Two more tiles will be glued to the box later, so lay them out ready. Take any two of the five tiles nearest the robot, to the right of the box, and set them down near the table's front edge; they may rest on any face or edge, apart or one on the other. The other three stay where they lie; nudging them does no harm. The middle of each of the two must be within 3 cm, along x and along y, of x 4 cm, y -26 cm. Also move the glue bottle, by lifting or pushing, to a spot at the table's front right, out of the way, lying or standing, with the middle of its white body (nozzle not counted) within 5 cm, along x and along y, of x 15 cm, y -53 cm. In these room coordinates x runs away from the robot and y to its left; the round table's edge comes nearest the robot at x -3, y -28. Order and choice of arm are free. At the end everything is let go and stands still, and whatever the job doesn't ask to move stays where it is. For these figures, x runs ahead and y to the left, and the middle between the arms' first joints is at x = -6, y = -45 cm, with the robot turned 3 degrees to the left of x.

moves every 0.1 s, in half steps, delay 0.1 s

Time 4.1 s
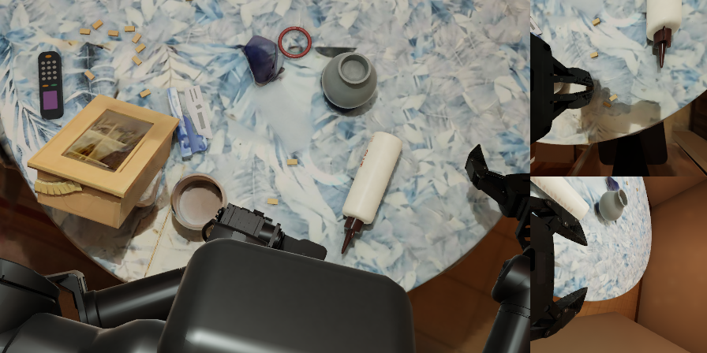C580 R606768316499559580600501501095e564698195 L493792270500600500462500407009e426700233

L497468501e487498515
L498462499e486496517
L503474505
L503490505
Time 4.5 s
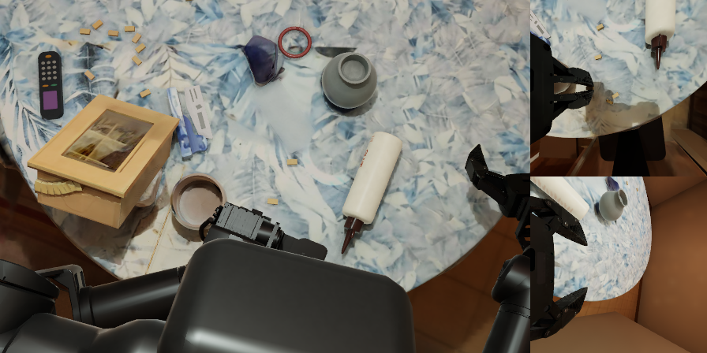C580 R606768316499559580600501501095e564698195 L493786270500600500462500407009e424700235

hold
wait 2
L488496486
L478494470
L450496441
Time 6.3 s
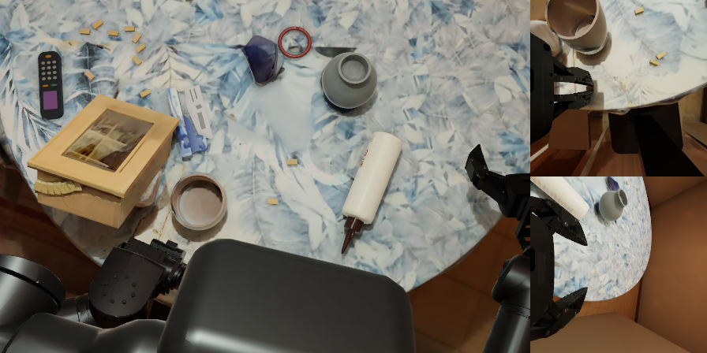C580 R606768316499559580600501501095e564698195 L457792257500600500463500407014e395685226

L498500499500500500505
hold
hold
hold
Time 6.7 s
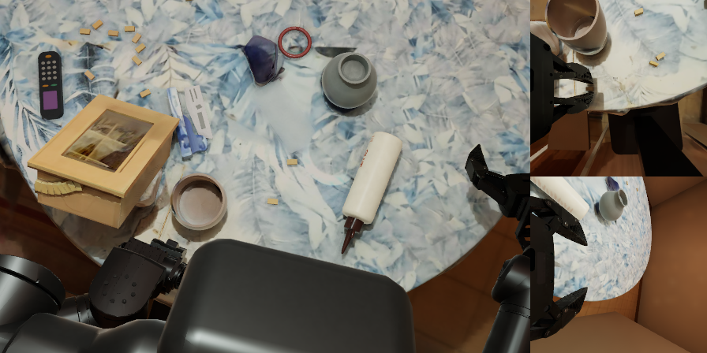C580 R606768316499559580600501501095e564698195 L457792257500600500463500407023e395685227

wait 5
L504480499
L509458499
L553454492498516499500
L592458488498530499500
L623472505499550496507
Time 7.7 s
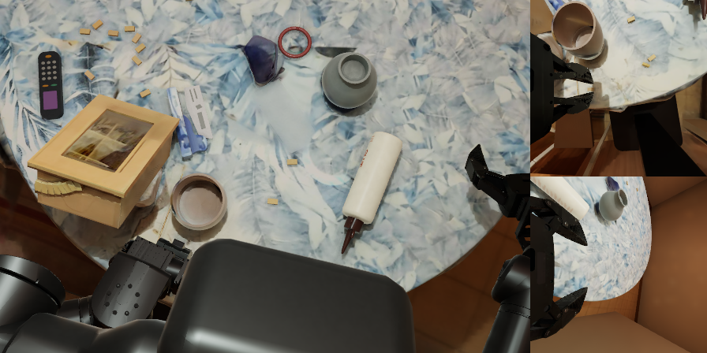C580 R606768316499559580600501501095e564698195 L462784256499600500456499410023e396686229

L627486518501568498507
L612494543503572499511
L604498555503572499508
L584502576504572499509
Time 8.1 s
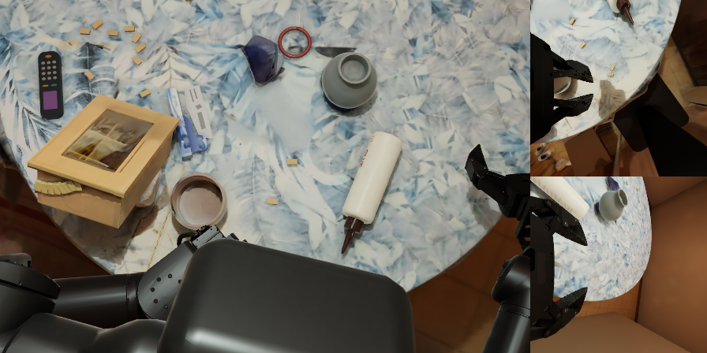C580 R606768316499559580600501501095e564698195 L486782259500600498419499441031e408693242

L579502587503574499506
L558504605504566499505
L549502615504560499500e557482597
L526504599504544501500e545482574
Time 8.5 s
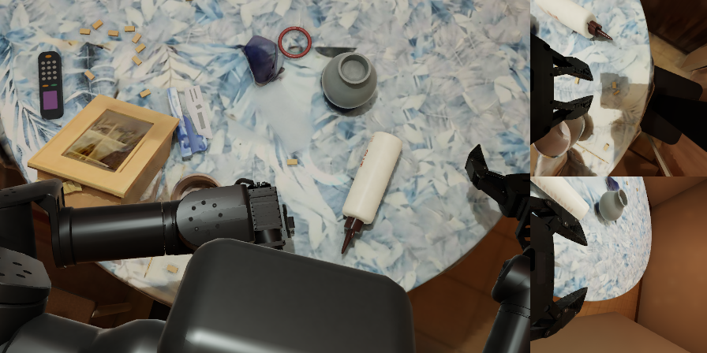C580 R606768316499559580600501501095e564698195 L501783275501600498401500490039e419693262

L518502586504528499500
L505502554502516501500
L502500532501508503500
L501500511
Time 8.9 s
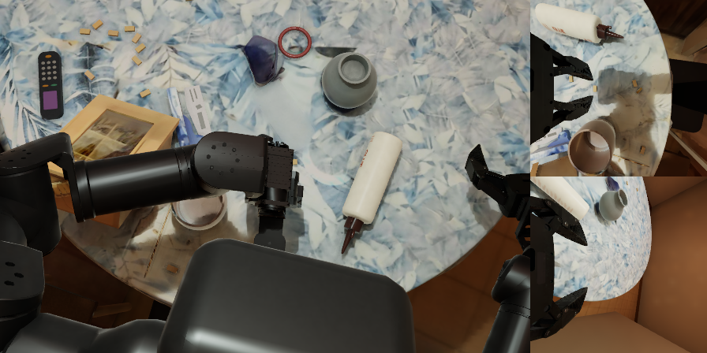C580 R606768316499559580600501501095e564698195 L503783289500600500400500509039e425689272

hold
hold
hold
L501516498500504500500
L499532497500506500500
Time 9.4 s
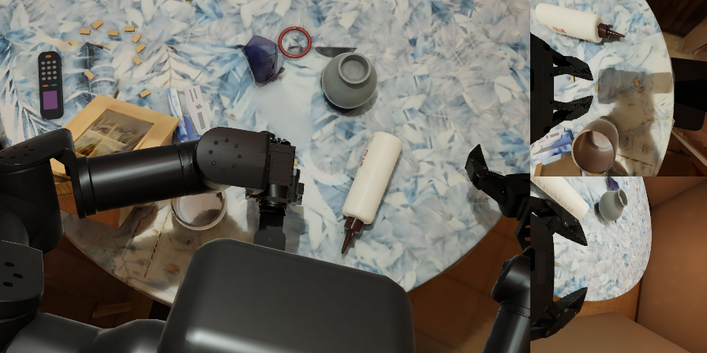C580 R606768316499559580600501501095e564698195 L504784290500600500401500510039e426689273

L494536498
L496534501500504500500
L497526501
L497520501
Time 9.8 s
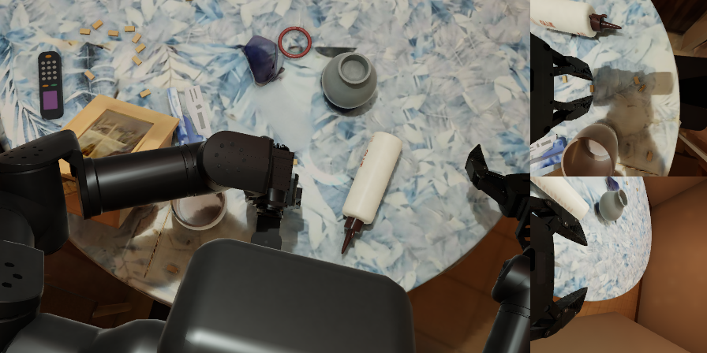C580 R606768316499559580600501501095e564698195 L503790289501600499401501513039e428690273

L502510501502500501461
L500502500499500502461
L500500500500500500471
L501500503500500500483
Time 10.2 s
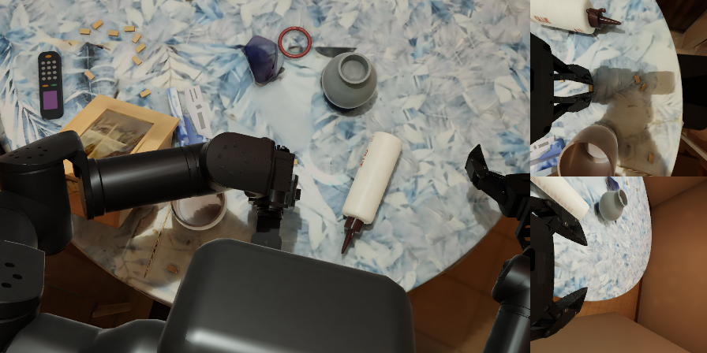C580 R606768316499559580600501501095e564698195 L503792289500600500401500514018e429690273

L499500502500500500483
L499500502500500500483
L500490500
L499478502
L501466503
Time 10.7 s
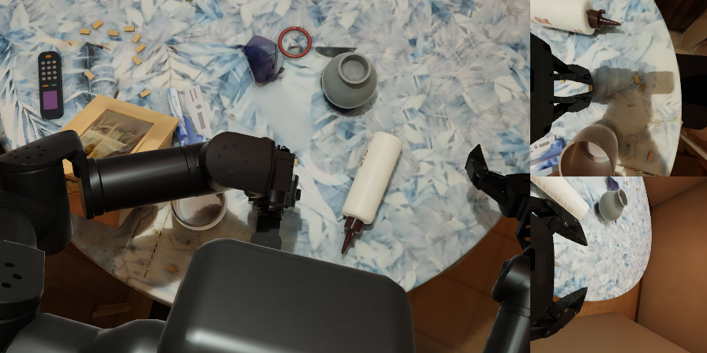C580 R606768316499559580600501501095e564698195 L503791289500600499401500514018e428690273

L501460504
L503474503
L503492505
hold
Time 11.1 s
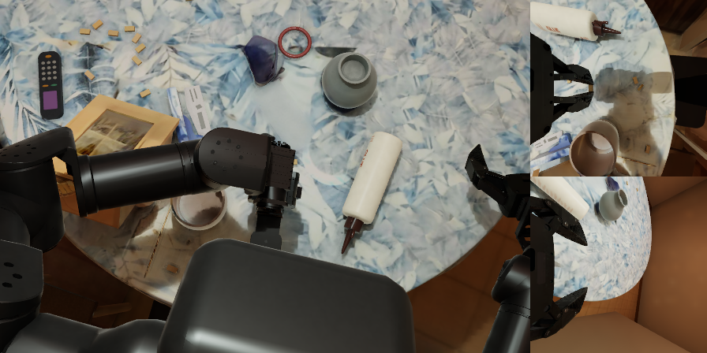C580 R606768316499559580600501501095e564698195 L503785289500600499401500514018e426689274

hold
hold
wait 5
L496498480500502500490
L495496458500504500490
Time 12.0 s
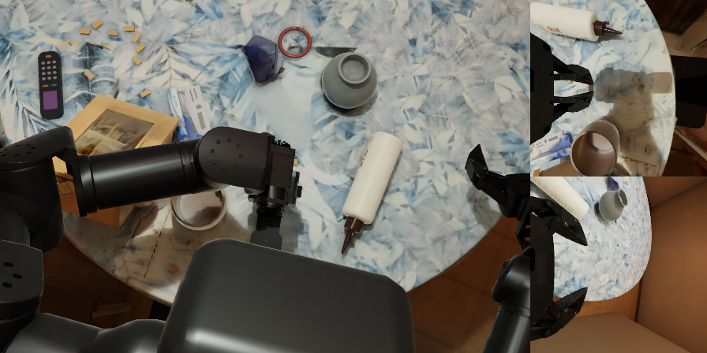C580 R606768316499559580600501501095e564698195 L503785289500600500401500514018e425689273

L481496418500512500490
L469496391499516502490
L438498381497520501490
L417498387498524499490
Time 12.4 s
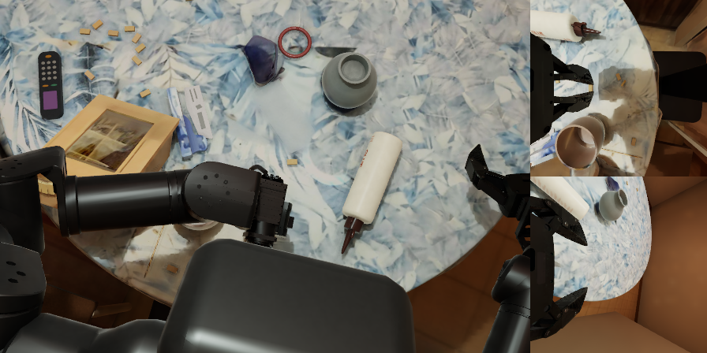C580 R606768316499559580600501501095e564698195 L498784275500600501402500521018e418689268

L388502413497524501490
L378502430496524501490
L378508466499516502490
L388514482499510502490e427450480
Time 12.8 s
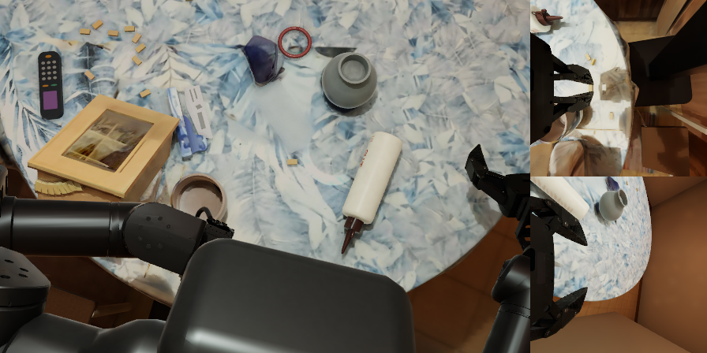C580 R606768316499559580600501501095e564698195 L476784261501600500407501536018e401682264

L420526495
L449536500
L477532501
L487526496
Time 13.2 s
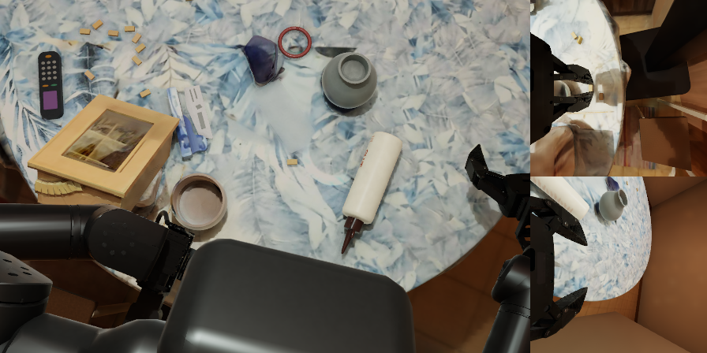C580 R606768316499559580600501501095e564698195 L463789261501600501408500539018e392676261

L497514491498500499516
L499506489498500499516
L498502493499500502513
L498502493499502502506
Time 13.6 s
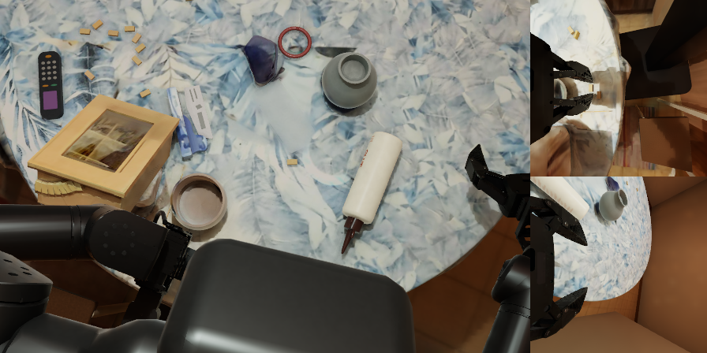C580 R606768316499559580600501501095e564698195 L462792261500600500408500539029e393677261

L501502492
L500502494
L500500494
L502500494
L502500494
L502500494
L502500494
L502500494
L501500496
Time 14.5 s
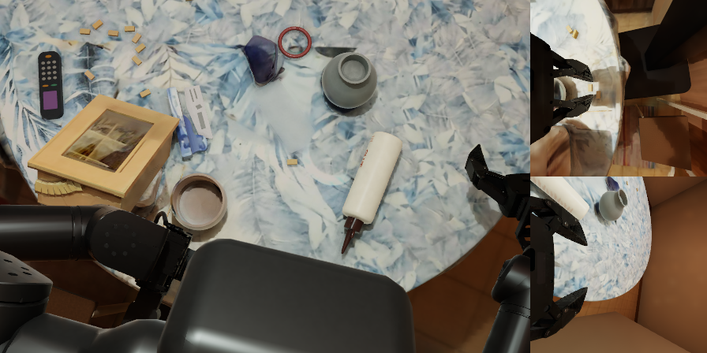C580 R606768316499559580600501501095e564698195 L462792260500600500408500539033e393677261

hold
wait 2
L500478500
L499456502
L501432509501498498520
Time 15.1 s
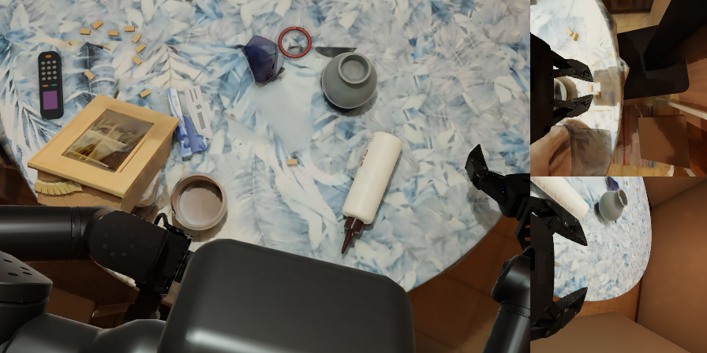C580 R606768316499559580600501501095e564698195 L462789259499600500408500540033e392676261

L505418516501498498520
L507432517501500498522
L509450518503500499513
L503474511502500501508
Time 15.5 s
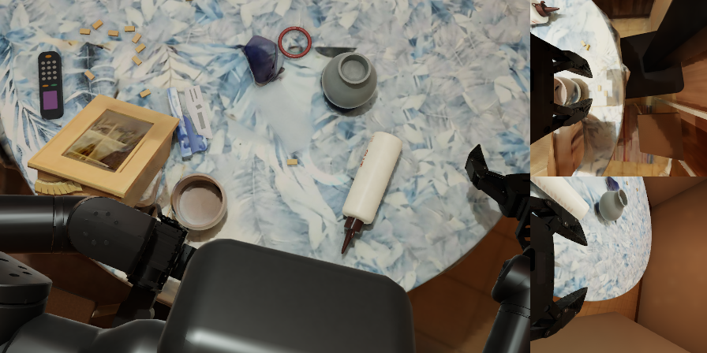C580 R606768316499559580600501501095e564698195 L462776261500600499408500539054e388671263

L502490507
L499498504
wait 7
R497500501e500500500
R492498506501502498500e499500497
R484496511503504497500e498500493
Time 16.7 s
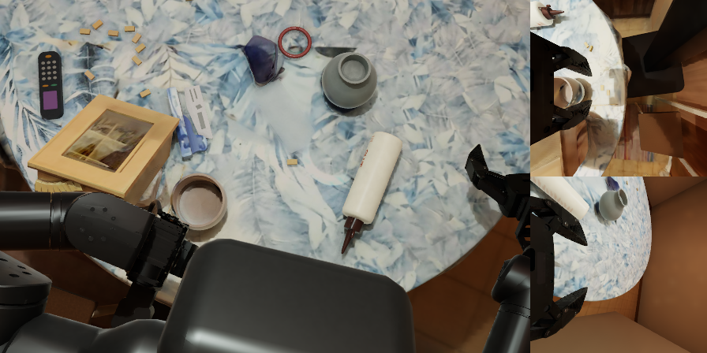C580 R606767316500559581600501500095e564698195 L462773262500600500408500539060e387670263

R470496515505504497500e497498489
R461498515503506497500e498498487
R451498513503508497500e497498484
R439500512503510497500e496498480
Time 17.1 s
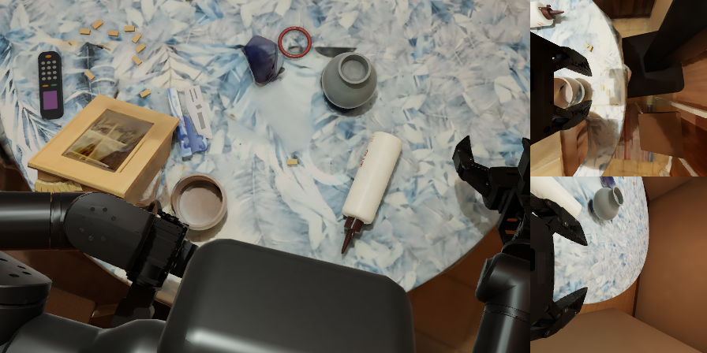C580 R601766320506557582600498494095e564698193 L462773262500600500408500539060e387670263

R431504505503510499500e495496477
R421504497502510501500e495496477
R418508488499512502500e494496475
R411510477496512505500e494494473
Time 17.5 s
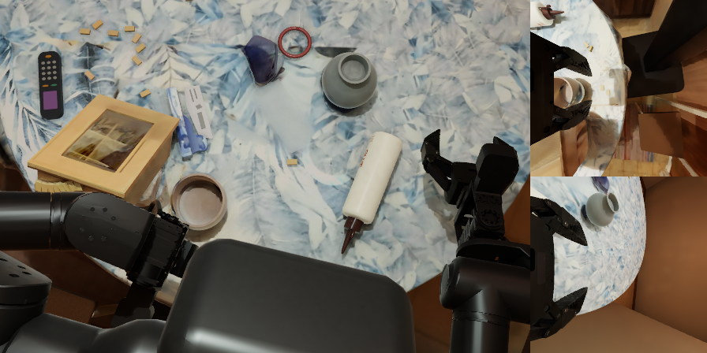C580 R588766320515555582599497484095e563697189 L462773262500600500408500539060e387670263

R408514466494514504500e494494473
R406516454492514506500e494494473
R404520445489512507500e494494473
R412518442489510507500e496492473
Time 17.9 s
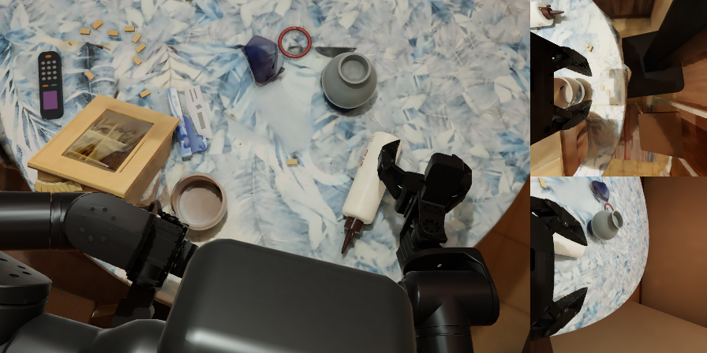C580 R571769313523559577596500472095e561696184 L462773262500600500408500539060e387670263

R418518437487508506500e495492475
R426516438486508504500e495494477
R433512440488508504500e495494482
R443510448490506505500e497494482
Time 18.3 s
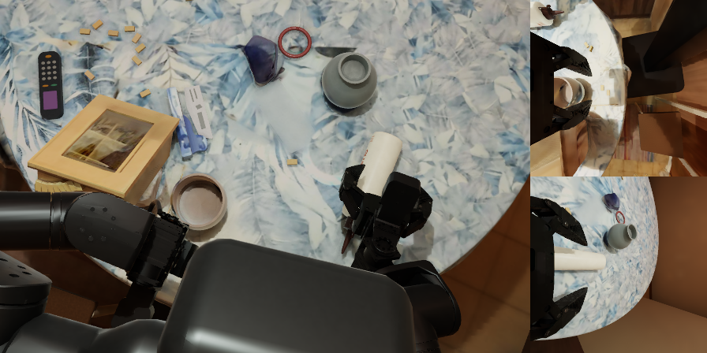C580 R556772301527567570593500464095e560695179 L462773262500600500408500539060e387670263

R461508460491502503500e500496487
R476504475e500498494
R490500491e501498496
R497502495
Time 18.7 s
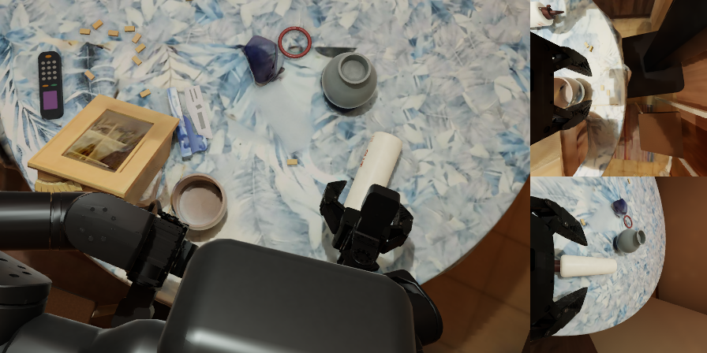C580 R549773294527570566592500462095e560695177 L462773262500600500408500539060e387670263

hold
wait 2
R502524507500502500500
R505546516
R508560528500502500495
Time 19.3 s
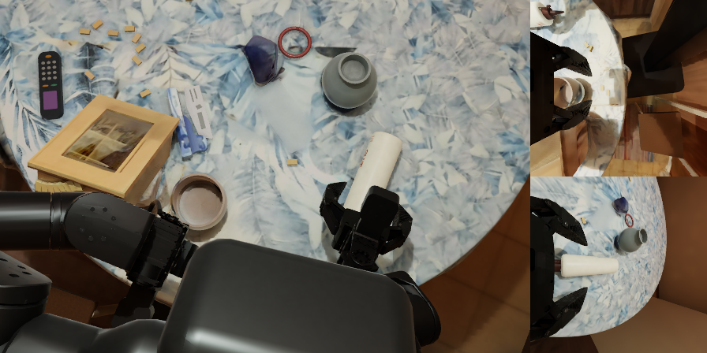C580 R549777294527571565592500461095e559695179 L462773262500600500408500539060e387670263

R510564533500502500495e508516558
R508548526500500500494e519512551
R510530522
R504514514501498498460
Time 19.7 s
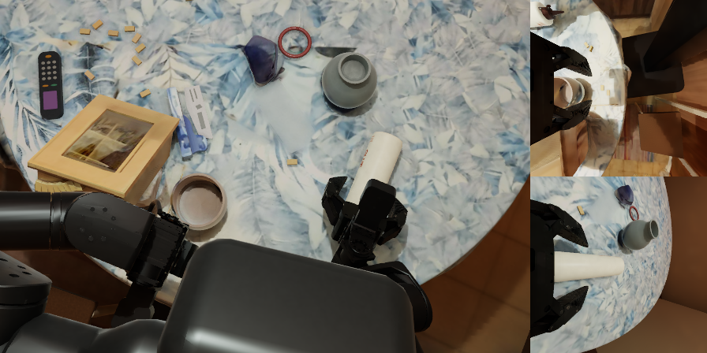C580 R551788299528571565592500461090e560697187 L462773262500600500408500539060e387670263

R500502506500500500460
R498496506502500501460
R497498503500500500476
R499498504500500500481
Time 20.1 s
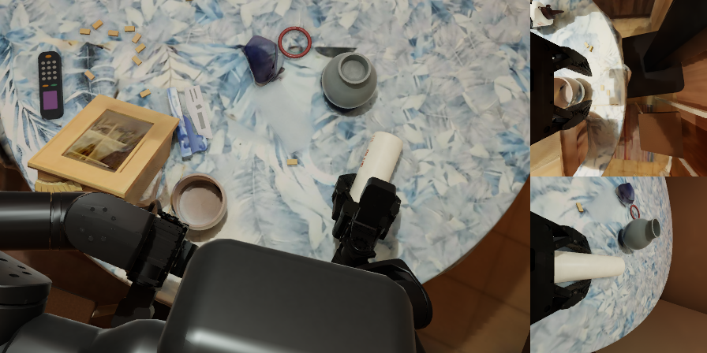C580 R551789300528571565592500461060e560698188 L462773262500600500408500539060e387670263

R499498504500500500481
R499498504500500500481
R499488504
R499476504
R501460504e530494497
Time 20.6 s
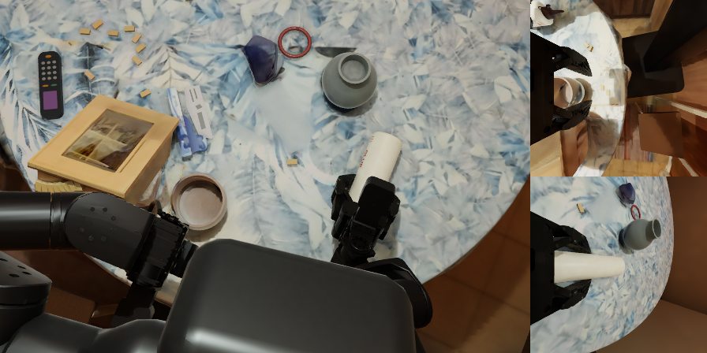C580 R551789299527572564592499461060e561698188 L462773262500600500408500539060e387670263

R504452508e537494497
R504466514
R502482513
R499492508
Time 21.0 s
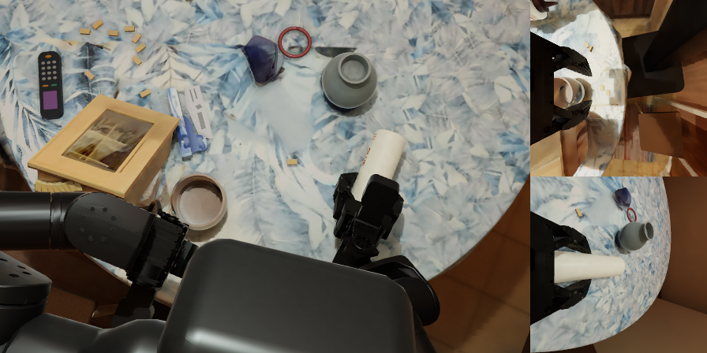C580 R551783299528571564592500461060e565697187 L462773262500600500408500539060e387670263

R499492508
R501492509
R501492509
R501492509
R500492506
R501496504
hold
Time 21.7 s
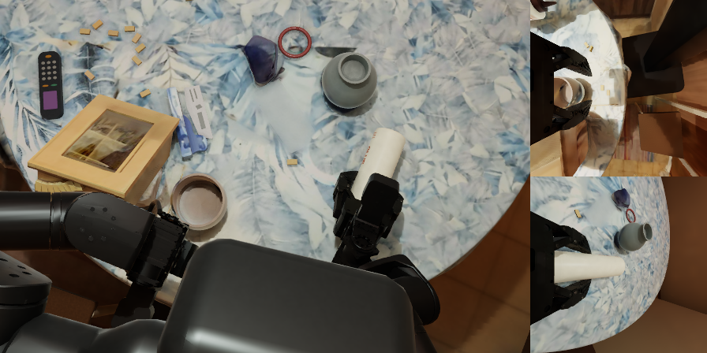C580 R551782300527571565592500461060e565697187 L462773262500600500408500539060e387670263

hold
R494496485
R487494470
R473496443
R464498425
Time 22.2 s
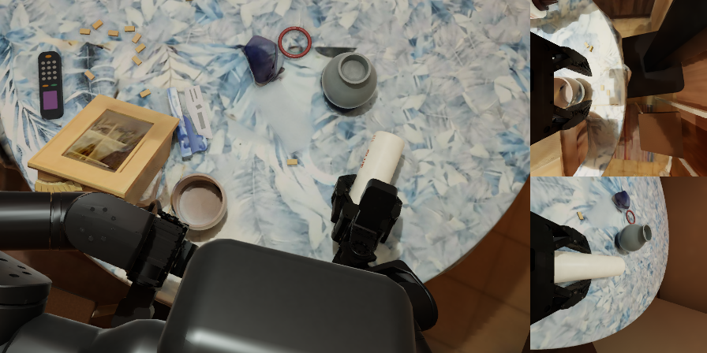C580 R550781296528570565592500461060e565696184 L462773262500600500408500539060e387670263

R455502407
R451504398e502476442
R452510396e500476448
R454512403
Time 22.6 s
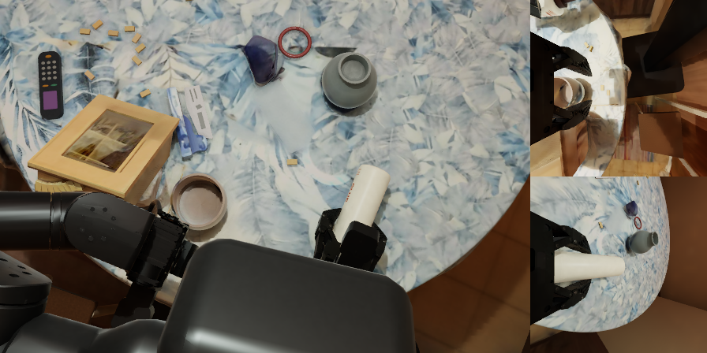C580 R542780279528570566592500460060e564692174 L462773262500600500408500539060e387670263

R462520418
R469530429
R479532455
R483532475
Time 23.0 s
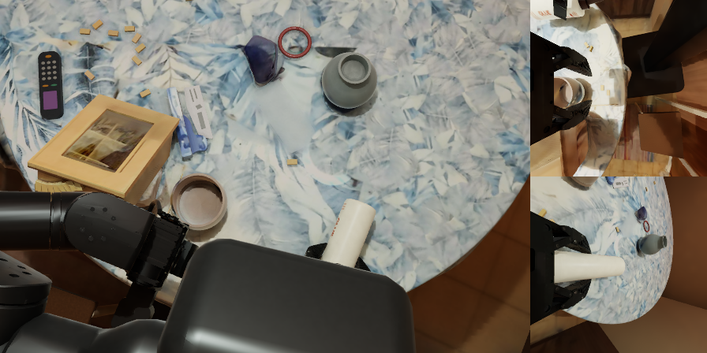C580 R536784265528570565592500461060e562690168 L462773262500600500408500539060e387670263

R492524491
R494518498
R496508501502500501525
R497502501502500501525e506504508
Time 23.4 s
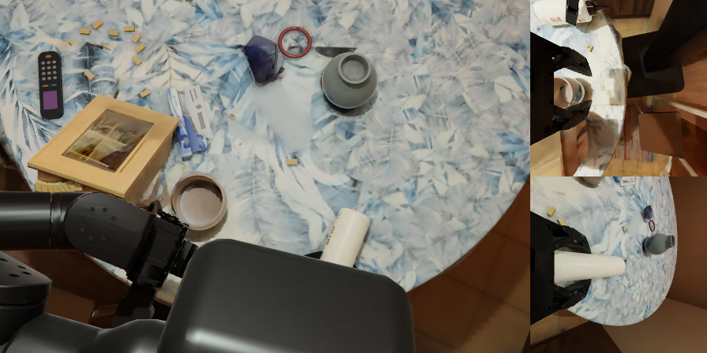C580 R534789263528571565592500461062e560690168 L462773262500600500408500539060e387670263

R496502499500500500521e508502507
R499506496498498499509
R500506494
R500506494
